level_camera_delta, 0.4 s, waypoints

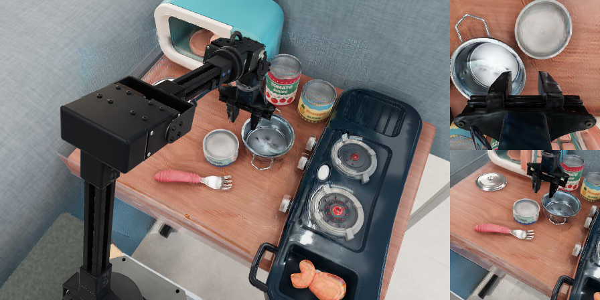R 35 553 399, 0 100 0, -90 0 44, 32. Camera 610, 0 86 52, 100 0 0

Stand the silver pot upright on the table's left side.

R503523499499501500499
